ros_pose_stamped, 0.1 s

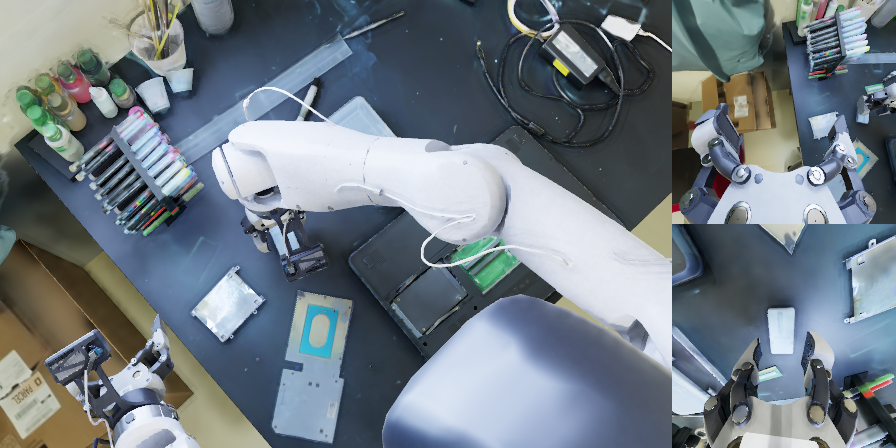R 463 -41 31, -20 7 -98, 32 95 0, 57. L 457 241 217, 80 -12 -59, -14 -99 1, 121. Camera 221 56 1264, 15 -14 -98, -67 -74 0
right_pose: {position: {x: 0.4632, y: -0.0410, z: 0.0309}, orientation: {x: -0.163, y: -0.981, z: -0.018, w: 0.104}}
right_gripper: {position: 0.0565}
left_pose: {position: {x: 0.4575, y: 0.2407, z: 0.2167}, orientation: {x: 0.891, y: -0.062, z: 0.449, w: 0.035}}
left_gripper: {position: 0.1206}

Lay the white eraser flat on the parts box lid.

right_pose: {position: {x: 0.4623, y: -0.0418, z: 0.0290}, orientation: {x: -0.162, y: -0.981, z: -0.018, w: 0.105}}
right_gripper: {position: 0.0557}
